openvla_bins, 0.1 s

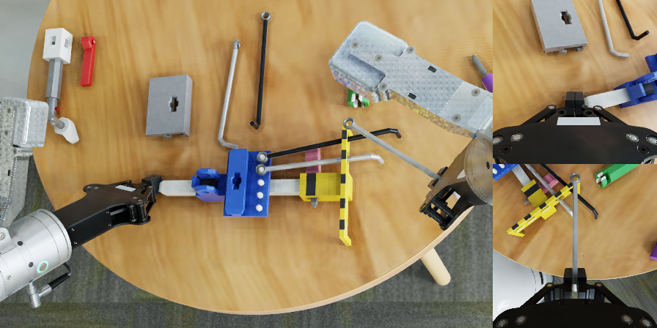R 175 16 632, -3 10 99, 63 -77 10, 4. L -104 24 794, 62 -34 71, 78 15 -61, 0. Camera 715, -29 -29 -91

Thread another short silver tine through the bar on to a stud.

135 129 128 126 123 115 0 128 128 128 128 128 128 0
